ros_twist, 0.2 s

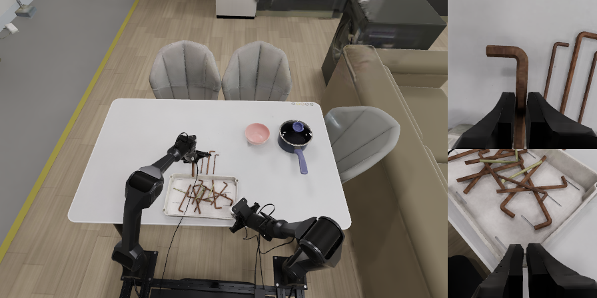R 203 -80 54, 48 50 -72, 72 -69 0, 2. L 449 129 59, 24 0 -97, 10 -99 2, 10. Camera -140 -42 1045, 56 2 -83, 4 -100 0

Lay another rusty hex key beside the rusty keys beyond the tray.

right_twist: {linear: {x: 0.000, y: 0.000, z: 0.000}, angular: {x: 0.00, y: 0.00, z: 0.00}}
right_gripper: {position: 0.003}
left_twist: {linear: {x: 0.129, y: -0.017, z: -0.012}, angular: {x: -0.05, y: -0.04, z: -0.32}}
left_gripper: {position: 0.000}
